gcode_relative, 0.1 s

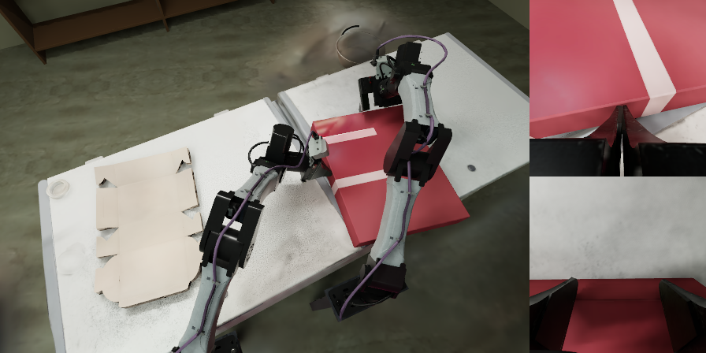R 504 -542 59, 54 -11 -84, -17 -98 1, 86. L 332 -281 52, -38 -91 -18, -92 38 4, 0. Camera 31 49 793, 43 -17 -89, -37 -93 0

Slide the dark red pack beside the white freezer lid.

T1 G91 G1 X6.3 Y-1.5 Z10.0 A-0.7 B-2.1 C0.4 S87.0
T2 G91 G1 X5.5 Y6.7 Z0.7 A1.4 B0.1 C2.2 S0.0
